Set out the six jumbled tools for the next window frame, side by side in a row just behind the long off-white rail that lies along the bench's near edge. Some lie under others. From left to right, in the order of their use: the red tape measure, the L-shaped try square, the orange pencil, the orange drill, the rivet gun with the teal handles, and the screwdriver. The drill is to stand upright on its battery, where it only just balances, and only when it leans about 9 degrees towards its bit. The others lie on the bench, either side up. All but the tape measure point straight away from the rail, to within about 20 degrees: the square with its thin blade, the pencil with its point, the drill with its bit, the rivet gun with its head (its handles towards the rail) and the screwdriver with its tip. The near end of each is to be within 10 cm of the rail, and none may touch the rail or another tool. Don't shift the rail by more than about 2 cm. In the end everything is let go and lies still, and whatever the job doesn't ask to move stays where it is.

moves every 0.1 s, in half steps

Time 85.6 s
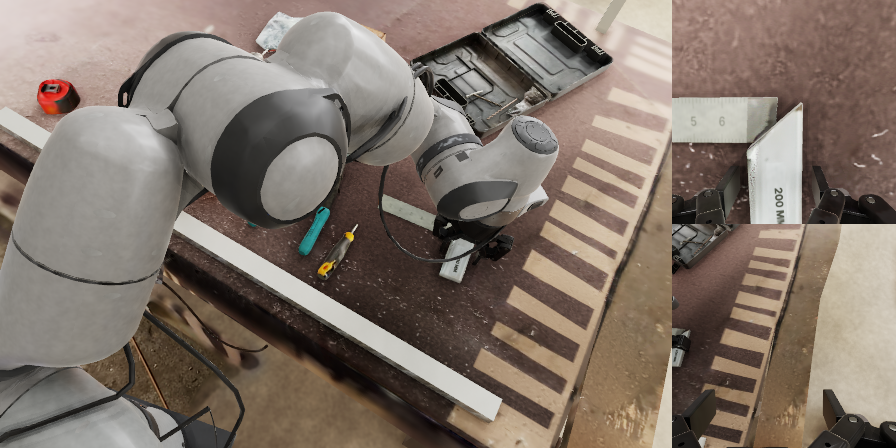C559 R636617303516587546595499468088e541562188 L572713364500600500592500461059e482581323

L497500501499502502460
L498498499499502502460
L498490499499502502460
L498482499500502500460
L498462499500502500460
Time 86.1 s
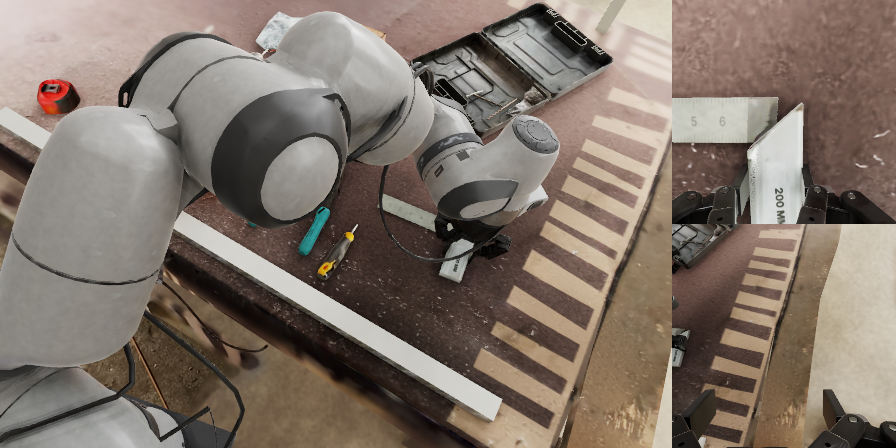C559 R636617303516587546595499468088e541562188 L572713364500600500592500461045e481580323

L497442498
L475404504
L454372509
L417348518498508499490
L385340521496516500490
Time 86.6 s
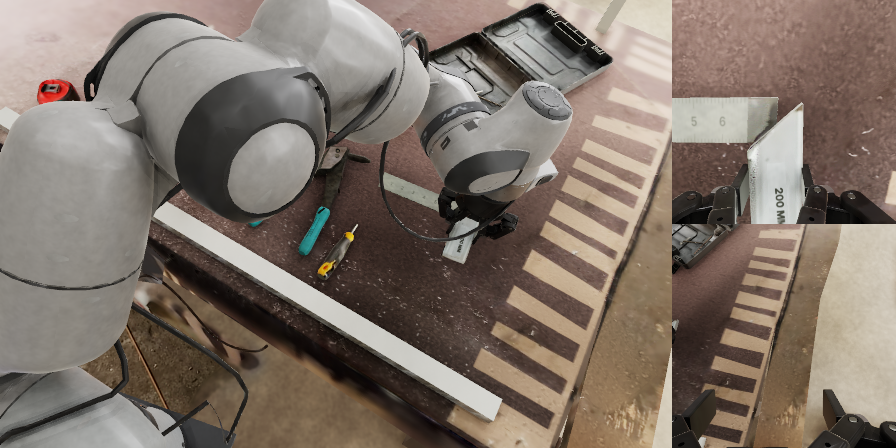C559 R636617303516587546595499468088e541562188 L569697369500600502592501460045e476573319

L358344521497526501490
L344354521497532501490
L340362516497536501490
L340368512497540501490
L343372511500542500490
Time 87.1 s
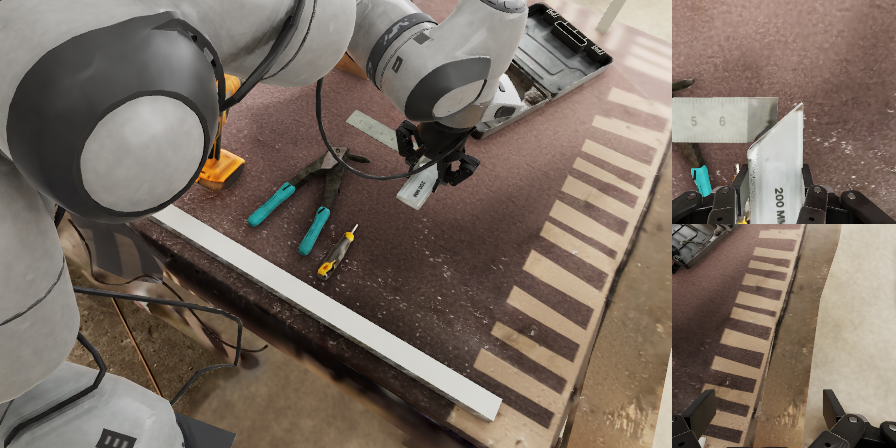C559 R636617303516587546595499468088e541562188 L544671378500600500582500443045e459557308

L345374512500546500490
L347374511500548500490
L351374513500550500490
L352378516500552500490
L351384517501554498490
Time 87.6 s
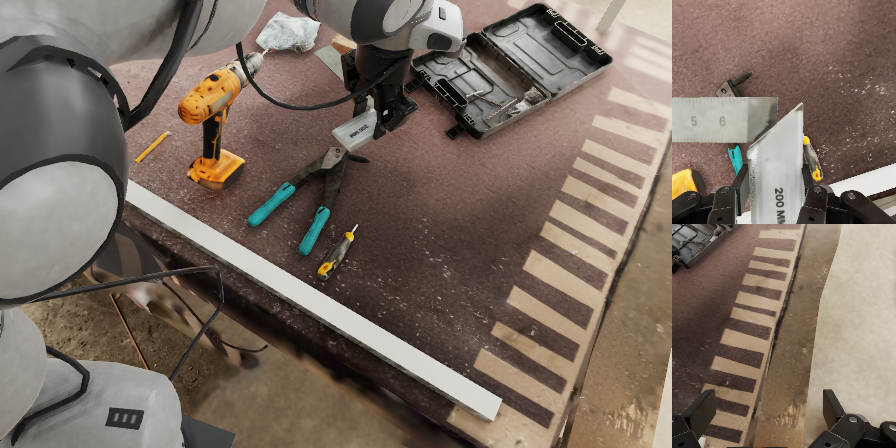C559 R636617303516587546595499468088e541562188 L517647386499600501562501421045e451548291

L346398522499554497490
L342408524499554497490
L339426529499556497490
L339438534497556496490
L339456538496558495490
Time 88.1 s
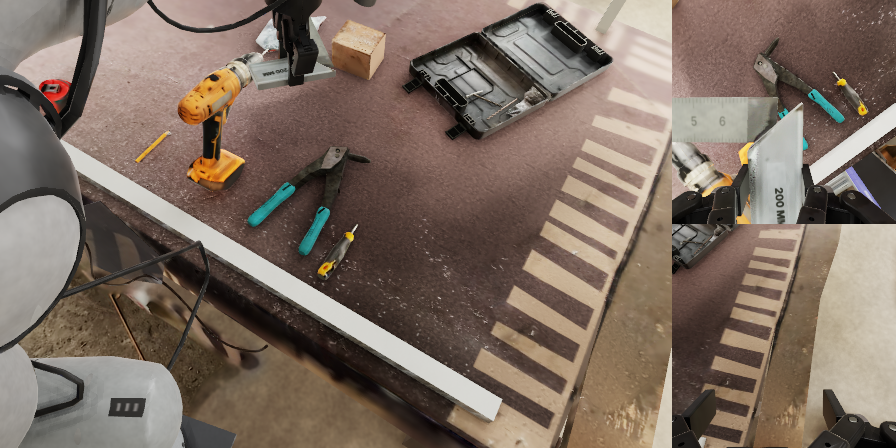C559 R636617303516587546595499468088e541562188 L486631395498600502532502405045e447546282

L340468541496558495490
L340480544497556494490
L339490546497556494490
L340496548497556496490
L340500553497556496490
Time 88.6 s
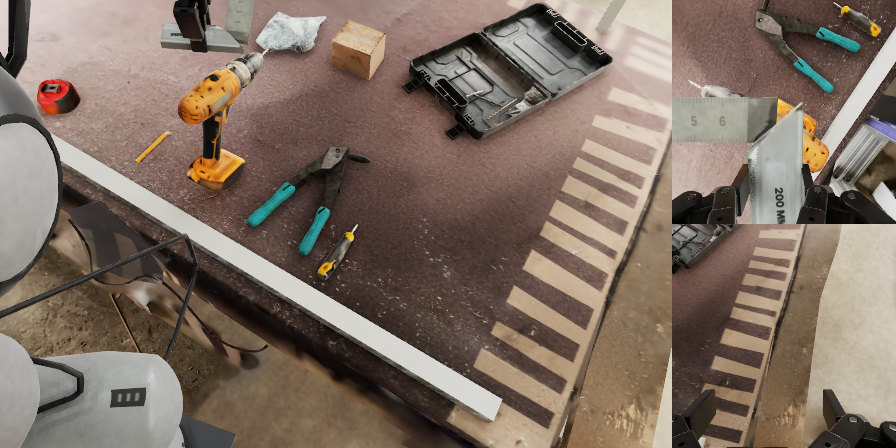C559 R636617303516587546595499468088e541562188 L453628404499600501499501400045e442546284

L340514557497554496490
L336524560497552498490
L340548562497550498490
L346566563498548499490
L359590564501544498490
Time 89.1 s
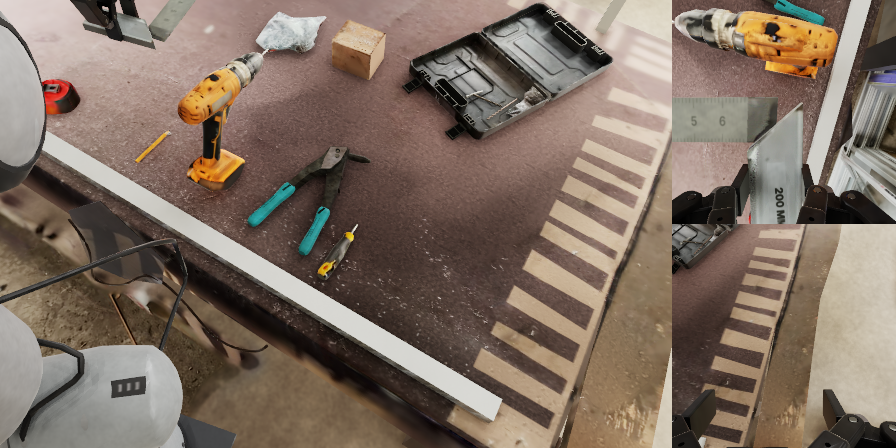C559 R636617303516587546595499468088e541562188 L422635413500600499471499404045e435549295

L368610564503542499490
L383628558503538499490
L392640554503534499490
L401650550503524499490
L407654547503516499490e462558589
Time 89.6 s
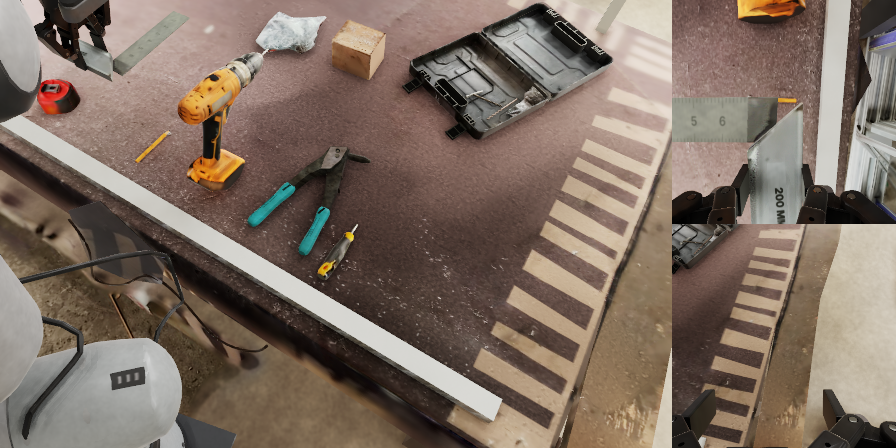C559 R636617303516587546595499468088e541562188 L400661421500600498454498411045e427556310

L417660543504510500490e465564588
L427664541504508500490
L451668535505506498490
L469670531505506496490
L484652525505504496490
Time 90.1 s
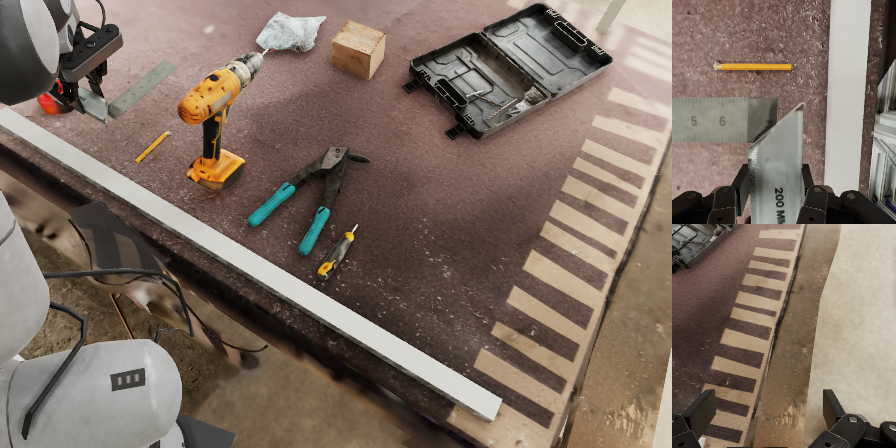C559 R636617303516587546595499468088e541562188 L389693424499600497451497413045e421568325

L491634520506504497490
L494594519506502497490
L493560517506502497490
L494534515506502497490
L494522515506502497490
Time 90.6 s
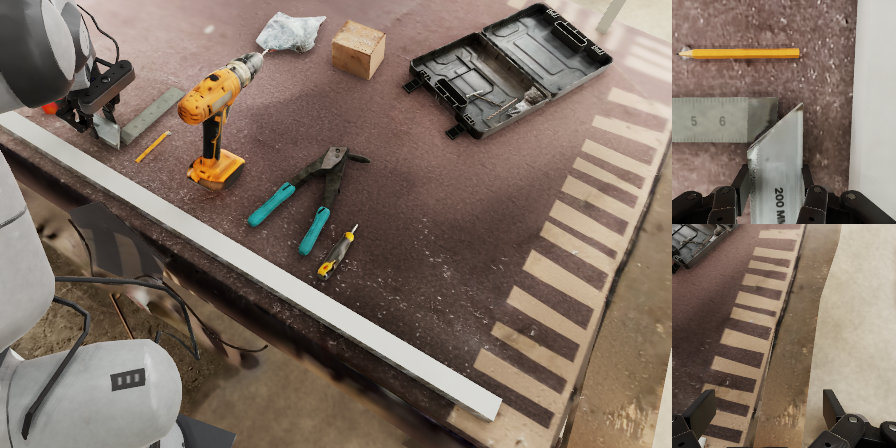C559 R636617303516587546595499468088e541562188 L388710425499600497451497413045e419577332

L494510510506502497490
L495506509506502497490
L495502509506502497490
L496500507506502497490
L496498507506502497490
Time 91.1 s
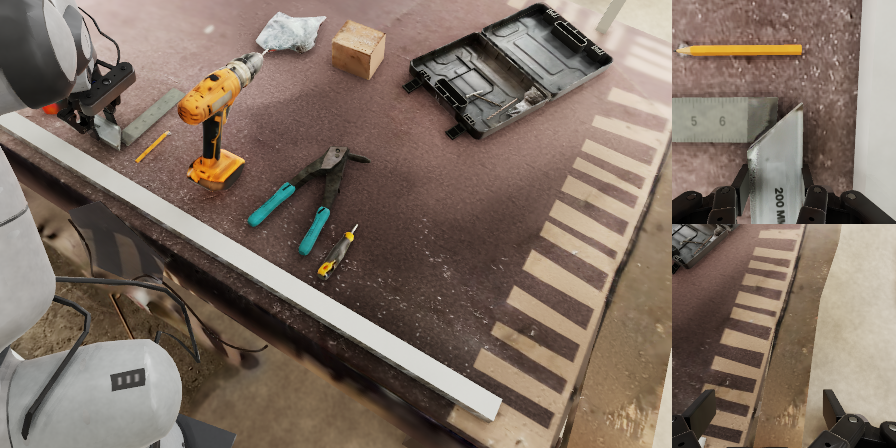C559 R636617303516587546595499468088e541562188 L388712426499600498450498413045e418578333

L496498507506502497490
L495500504
hold
hold
hold
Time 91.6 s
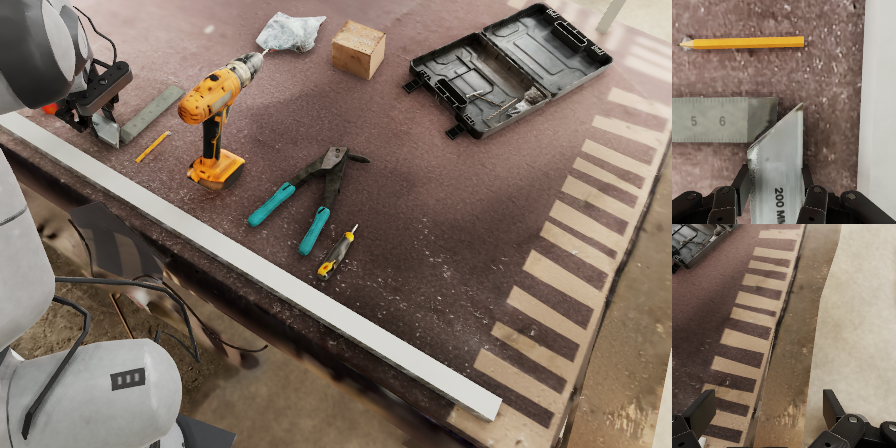C559 R636617303516587546595499468088e541562188 L387712427501600500450500414045e418579333

L504500497
L505500496
L505498496
L505498496
L504498497
L503496499
L503496499
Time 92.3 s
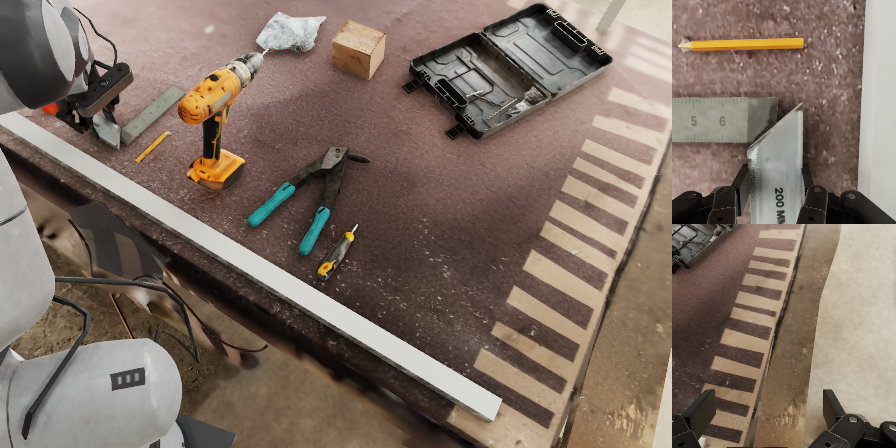C559 R636617303516587546595499468088e541562188 L388712427501600500450500414045e418579333

L501496498
L501496498
L499496497
L499496497
L501498498500498500518
L501500498500498500518
L501504498500498500518
